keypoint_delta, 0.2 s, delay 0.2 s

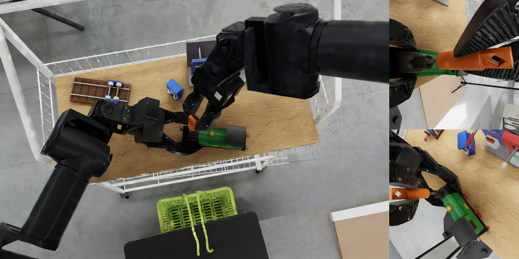R -1 773 201, -31 90 -32, 69 -2 -72, 19. L 17 896 195, 86 50 -8, -9 0 -100, 48. Camera 979, 0 97 23, 100 0 0

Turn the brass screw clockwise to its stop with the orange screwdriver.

R510500486501500512466501533 L500500500504500543496500458
